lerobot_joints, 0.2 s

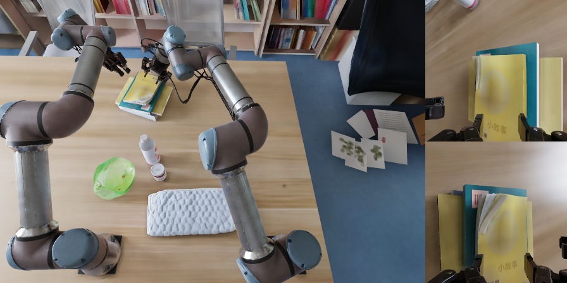R joints 114 -33 35 -111 -67 44, 753 224 188, 13 48 -87, 24 83 50, 55. L joints 91 -36 35 -77 -123 20, 789 359 188, -16 -55 -82, 21 79 -58, 47. Camera -88 -49 1037, 50 -2 -86, 0 -100 2
{"right_j1.pos": 113.6, "right_j2.pos": -33.0, "right_j3.pos": 34.8, "right_j4.pos": -111.4, "right_j5.pos": -66.7, "right_j6.pos": 43.7, "right_grip.pos": 63, "left_j1.pos": 90.9, "left_j2.pos": -36.4, "left_j3.pos": 34.9, "left_j4.pos": -76.9, "left_j5.pos": -123.2, "left_j6.pos": 20.4, "left_grip.pos": 53}

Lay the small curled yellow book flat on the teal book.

{"right_j1.pos": 113.5, "right_j2.pos": -33.4, "right_j3.pos": 34.3, "right_j4.pos": -110.7, "right_j5.pos": -66.7, "right_j6.pos": 43.7, "right_grip.pos": 62, "left_j1.pos": 91.0, "left_j2.pos": -36.4, "left_j3.pos": 33.9, "left_j4.pos": -75.9, "left_j5.pos": -123.1, "left_j6.pos": 20.4, "left_grip.pos": 53}
